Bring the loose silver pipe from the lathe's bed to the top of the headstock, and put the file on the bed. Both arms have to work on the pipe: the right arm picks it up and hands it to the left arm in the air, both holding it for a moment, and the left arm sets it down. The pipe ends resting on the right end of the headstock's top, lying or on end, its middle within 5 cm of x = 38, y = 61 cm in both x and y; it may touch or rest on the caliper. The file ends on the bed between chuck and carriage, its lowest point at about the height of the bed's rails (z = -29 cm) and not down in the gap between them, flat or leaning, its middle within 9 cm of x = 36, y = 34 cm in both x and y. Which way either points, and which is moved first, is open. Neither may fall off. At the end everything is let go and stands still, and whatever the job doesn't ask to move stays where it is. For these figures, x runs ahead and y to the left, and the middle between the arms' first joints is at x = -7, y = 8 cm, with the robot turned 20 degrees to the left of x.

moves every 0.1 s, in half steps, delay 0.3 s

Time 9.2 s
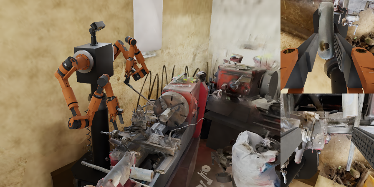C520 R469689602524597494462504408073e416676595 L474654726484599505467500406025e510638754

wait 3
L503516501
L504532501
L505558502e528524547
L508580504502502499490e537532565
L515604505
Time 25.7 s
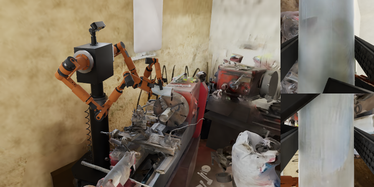C520 R537656686568553551476582447066e438677646 L543657673509552415477418447066e507670789

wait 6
R500500500500500500514
R499500498500500500508
R499500498500500500507
R500500500500500500505
hold
hold
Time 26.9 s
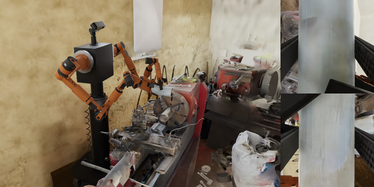C520 R537656686568552551477582447070e439677645 L542657673509552415477418447066e507670789

hold
R490494491
R479486482
R459472470
R444458459
R440456454e514486452
R443460455e516484451 L499496498
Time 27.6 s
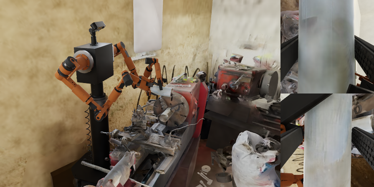C520 R532652682568552552478582447071e439676643 L542658673509553416476419447066e507670789

R460472466
R475484477
R488494490
hold
R499504498
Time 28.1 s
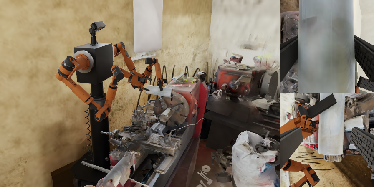C520 R519641673569551552479582447071e443673635 L543659674509553416477419446066e507670789

R499504498
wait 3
L509498512504500499490
L517496524507498495490
L530492547514498493490
L541490566520498491490e555456535
L556484584525498487490e563442545
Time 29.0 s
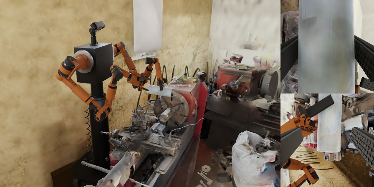C520 R519641673569551552479582447071e443673634 L544658675510555417476420445066e509668791

L566482597530498483490
L565482602530496483490
L566486606531496485490
L566490606531498485490
L566492606531498485490
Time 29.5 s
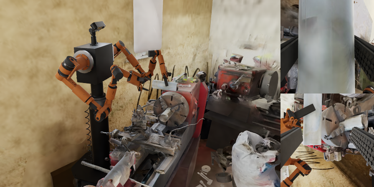C520 R519641673569551552479582447071e443673634 L559654699520572433469440426066e524654801

L563498609529498485490
L561504610529500485490
L561510610529500487490
L560510612529498487490
L557514609529498487490
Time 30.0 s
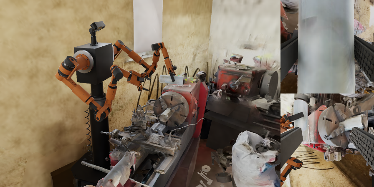C520 R519641673569551552479582447071e443673634 L574653725530583453463464414066e532641813

L558520605530500489490
L540542575524500491490
L524560549518498491490
L511566524511500496490e488522526
L503562509508500497490e489522517
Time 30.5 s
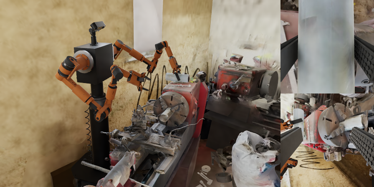C520 R519641673569551552479582447071e443673634 L590658754541589478462495408066e534635827

L501544504
L501532502
L501524504
L501522504
L501512504
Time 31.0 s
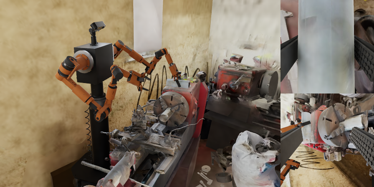C520 R519641673569551552479582447071e443673634 L591672756543589483461501408066e532640831

hold
hold
hold
L501500502500500500514
L501500502500500500508
L501502502500500500507
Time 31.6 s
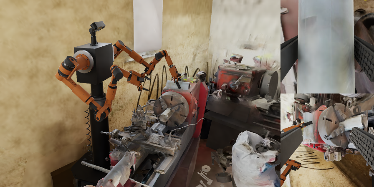C520 R519641673569551552479582447071e443673634 L591675756543589483461501408066e531641832

L501502502501500502505
L498502501
hold
hold
L499488503
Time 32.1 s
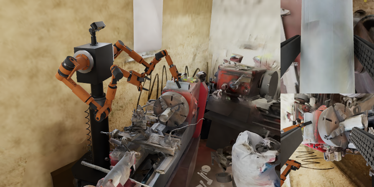C520 R519641673569551552479582447071e443673634 L592674757543588483462500408071e531641832

L495476504
L492460503
L491450503
L486434507
L480422509
L479424508
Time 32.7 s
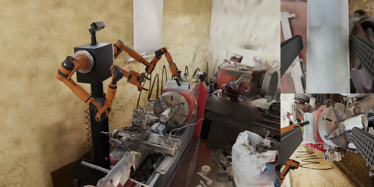C520 R519641673569551552479582447071e443673634 L590666757543589483462501408071e533636831

L482432509
L488454507
L491472503
L494488502
hold
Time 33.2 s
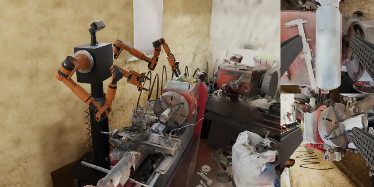C520 R519641673569551552479582447071e443673634 L585648759543588482462500408071e537627829

hold
hold
hold
hold
hold
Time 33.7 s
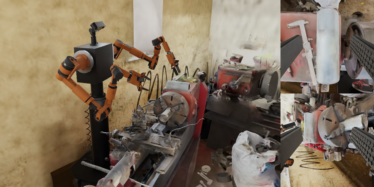C520 R519641673569551552479582447071e443673634 L585647760543588483462501408071e537626829

hold
hold
hold
hold
hold
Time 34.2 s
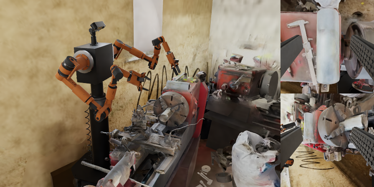C520 R519641673569551552479582447071e443673634 L585647760543589483462501408071e537626829

hold
hold
hold
hold
hold
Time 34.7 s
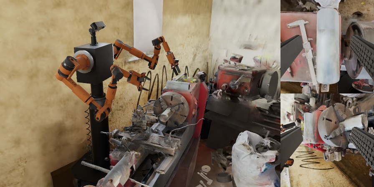C520 R519641673569551552479582447071e443673634 L585647760543589483462501408071e537626829

done
